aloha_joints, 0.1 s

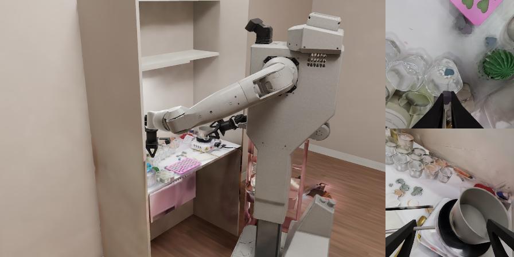R joints 32 -15 1 125 5 -28 -1, 439 -256 137, 91 0 -41, 13 -95 29, 89. L joints 63 24 -85 -65 -28 -26 72, 668 63 69, 0 0 -100, -35 94 0, 9. Camera -230 1677 897, 35 -87 -34, -93 -38 0
[1.105, 0.418, -1.491, -1.128, -0.488, -0.448, 1.250, 0.10, 0.552, -0.254, 0.015, 2.178, 0.089, -0.483, -0.014, 0.99]

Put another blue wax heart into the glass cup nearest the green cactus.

[1.103, 0.413, -1.493, -1.119, -0.485, -0.456, 1.249, 0.05, 0.552, -0.254, 0.015, 2.178, 0.089, -0.483, -0.014, 0.99]
